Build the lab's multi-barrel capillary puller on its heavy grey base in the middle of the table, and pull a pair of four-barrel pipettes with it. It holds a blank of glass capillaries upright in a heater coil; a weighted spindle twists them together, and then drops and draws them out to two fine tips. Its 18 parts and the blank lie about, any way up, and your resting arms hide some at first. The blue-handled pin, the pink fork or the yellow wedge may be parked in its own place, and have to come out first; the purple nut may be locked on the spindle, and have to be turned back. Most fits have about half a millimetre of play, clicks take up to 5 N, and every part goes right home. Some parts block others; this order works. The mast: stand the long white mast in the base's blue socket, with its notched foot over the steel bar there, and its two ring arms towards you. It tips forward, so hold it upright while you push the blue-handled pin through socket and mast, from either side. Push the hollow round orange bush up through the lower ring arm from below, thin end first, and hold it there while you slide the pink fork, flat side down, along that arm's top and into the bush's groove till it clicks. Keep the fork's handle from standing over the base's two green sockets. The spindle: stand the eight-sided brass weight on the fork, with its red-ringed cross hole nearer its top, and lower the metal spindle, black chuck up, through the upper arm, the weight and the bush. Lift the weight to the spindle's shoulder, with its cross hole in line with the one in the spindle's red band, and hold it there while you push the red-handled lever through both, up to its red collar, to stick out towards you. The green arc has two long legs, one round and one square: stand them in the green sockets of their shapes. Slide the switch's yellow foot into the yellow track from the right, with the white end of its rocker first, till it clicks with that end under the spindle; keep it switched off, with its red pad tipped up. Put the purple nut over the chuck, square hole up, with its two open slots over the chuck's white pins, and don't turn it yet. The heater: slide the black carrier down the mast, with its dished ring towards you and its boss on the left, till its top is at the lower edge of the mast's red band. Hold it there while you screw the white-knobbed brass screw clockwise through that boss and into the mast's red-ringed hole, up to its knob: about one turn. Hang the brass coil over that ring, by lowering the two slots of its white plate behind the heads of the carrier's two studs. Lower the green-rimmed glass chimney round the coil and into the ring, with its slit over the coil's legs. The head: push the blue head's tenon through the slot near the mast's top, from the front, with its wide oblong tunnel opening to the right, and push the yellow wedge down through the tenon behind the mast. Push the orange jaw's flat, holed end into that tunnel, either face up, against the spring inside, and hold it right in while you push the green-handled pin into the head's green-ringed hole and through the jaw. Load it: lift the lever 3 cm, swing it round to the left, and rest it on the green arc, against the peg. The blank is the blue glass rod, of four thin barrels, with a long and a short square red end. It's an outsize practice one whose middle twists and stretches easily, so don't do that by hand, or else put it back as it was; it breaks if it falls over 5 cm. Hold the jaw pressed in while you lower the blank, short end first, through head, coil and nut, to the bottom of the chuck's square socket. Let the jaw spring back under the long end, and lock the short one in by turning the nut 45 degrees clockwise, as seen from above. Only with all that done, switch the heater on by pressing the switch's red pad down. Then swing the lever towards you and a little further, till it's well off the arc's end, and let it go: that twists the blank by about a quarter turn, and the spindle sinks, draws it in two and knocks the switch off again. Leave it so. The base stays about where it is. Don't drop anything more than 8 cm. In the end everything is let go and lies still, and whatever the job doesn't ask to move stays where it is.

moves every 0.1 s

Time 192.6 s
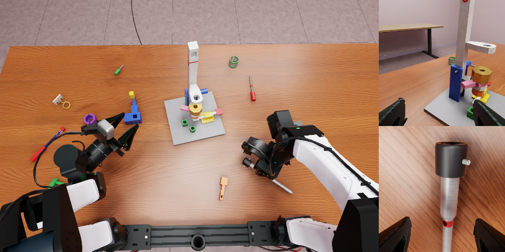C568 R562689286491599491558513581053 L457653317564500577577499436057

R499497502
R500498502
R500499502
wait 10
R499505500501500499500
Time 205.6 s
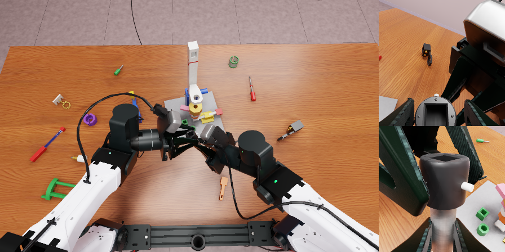C568 R505655298422543546550499587018 L506645302596521516522470407042

L499506501
L499506501
L499506502
L499506502
L499506501
L499506502
L499506502
L499506502
L498506502
L499506502
L499506502
L499506502
L499506501
L498506502
L499506501
L499506501
L499506501
L499506501
L499506501
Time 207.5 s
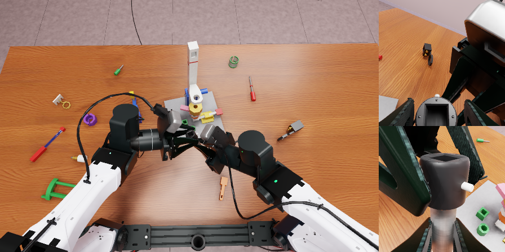C568 R505655298422543546550499587018 L506645302596522517523470408042

L499505500
L499505500
L499505500
L499504499
L499504499
L499505499
L499504499
L499504499
L499504499
L499504499
L499504499
L499504499
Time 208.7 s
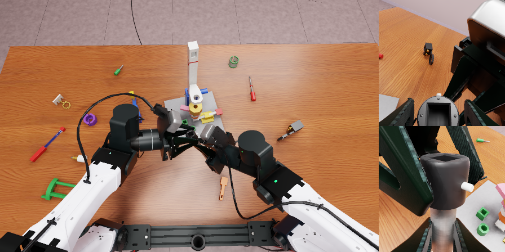C568 R505655298422543546550499587018 L505645302596522517524469408042

L499504500
L499503500
L500503500
L500503500
L499503500
L499503499
L499502499
L500502499
L499502499
L499502499
L500502499
L500502499
L499502499
L499502499
L500502499
L500502499
L500502499
L500502499
L499502499
L499502499
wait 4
